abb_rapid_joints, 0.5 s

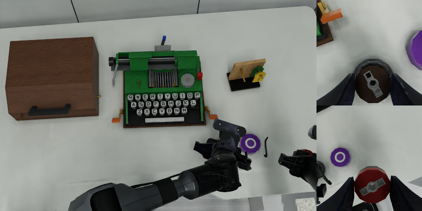R joints -2 41 -35 -9 60 20, 169 -351 202, 46 -16 -87, -37 -93 -2, 38. L joints -71 143 -117 30 53 -65, 249 -203 40, 46 -18 -87, -38 -93 -1, 37. Camera 23 -17 946, 37 -2 -93, -7 -100 0
T_ROB_R: MoveAbsJ [-1.9,41.1,-35.3,-9.3,60.1,20.4], vmax, fine, tool0;
T_ROB_R: g_MoveTo 37.9;
T_ROB_L: MoveAbsJ [-71.2,143.3,-117.3,29.6,52.8,-65.1], vmax, fine, tool0;
T_ROB_L: g_MoveTo 37.5;

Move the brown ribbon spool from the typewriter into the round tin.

T_ROB_R: g_MoveTo 27.1;
T_ROB_L: MoveAbsJ [-70.8,144.3,-116.6,30.0,50.9,-65.7], vmax, fine, tool0;
T_ROB_L: g_MoveTo 27.4;
